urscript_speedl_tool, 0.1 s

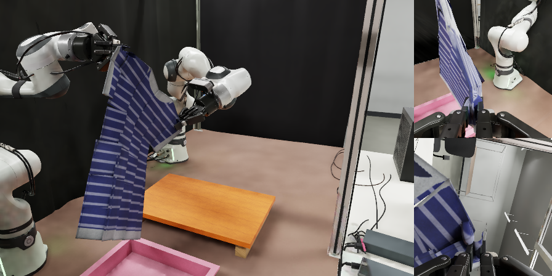R -236 45 889, 84 0 -54, 9 -98 15, 12. L -106 313 1054, -75 43 -50, -54 3 84, 13. Camera 768, 0 32 95, 100 0 0

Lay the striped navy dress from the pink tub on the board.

speedl(in_tool([0.000, 0.000, 0.000, 0.00, 0.00, 0.00]), a=5) # right
rq_move(255) # right
speedl(in_tool([0.002, 0.004, -0.003, 0.01, -0.03, 0.01]), a=5) # left
rq_move(255) # left
